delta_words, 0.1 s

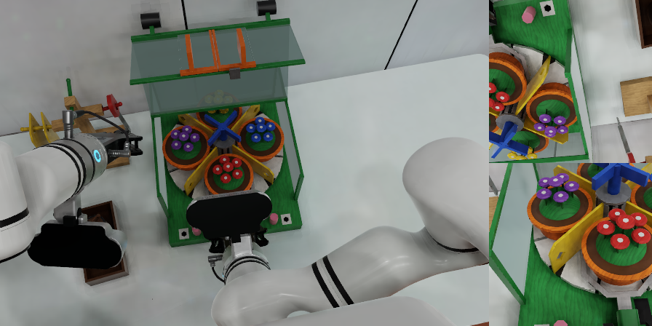R -14 729 225, -9 82 56, 99 1 15, 32. L -174 588 318, 6 79 62, -100 3 6, 0. Camera 782, 0 90 43, 100 0 0

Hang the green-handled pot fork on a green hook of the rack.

R right 4 up 33 away 1 ccw 2 open 1 L right 9 down 4 near 7 tipnear 1 ccw 7 tipright 5
